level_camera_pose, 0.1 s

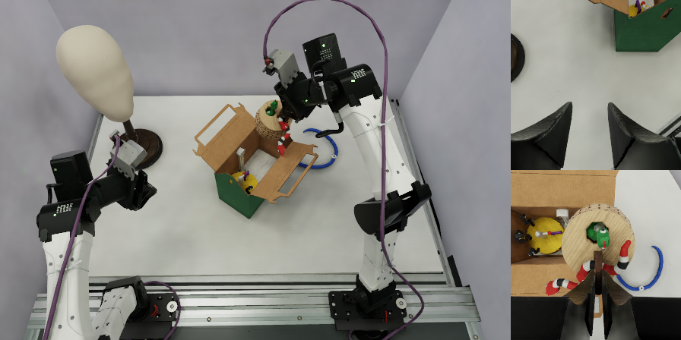R 81 621 563, -54 70 47, 58 -10 81, 7. L -260 703 393, 50 52 69, 81 1 -59, 39. Camera 952, 1 85 53, 100 -1 0
R520655391446570547558490581007 L435676348550552569581501441039

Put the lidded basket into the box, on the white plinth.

R515656388450572548561489579000 L437674348555550567577501436040
